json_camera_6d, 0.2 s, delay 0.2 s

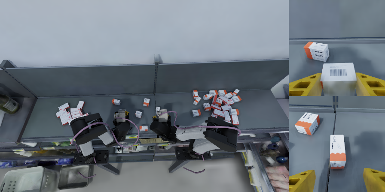R 105 137 971, -8 -47 88, 99 -12 3, 57. L -146 112 984, -5 -72 69, 100 -5 2, 37. Camera 953, -1 -54 -84
{"right": {"position": [0.105, 0.137, 0.971], "rotation": [-0.092, -0.875, -0.474, 0.992, -0.120, 0.027], "gripper": 0.057}, "left": {"position": [-0.146, 0.112, 0.984], "rotation": [-0.018, -0.692, -0.722, 0.999, -0.048, 0.020], "gripper": 0.037}}

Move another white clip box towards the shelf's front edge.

{"right": {"position": [0.100, 0.134, 0.967], "rotation": [-0.067, -0.876, -0.478, 0.992, -0.110, 0.061], "gripper": 0.057}, "left": {"position": [-0.150, 0.115, 0.984], "rotation": [-0.023, -0.688, -0.725, 0.998, -0.055, 0.021], "gripper": 0.000}}
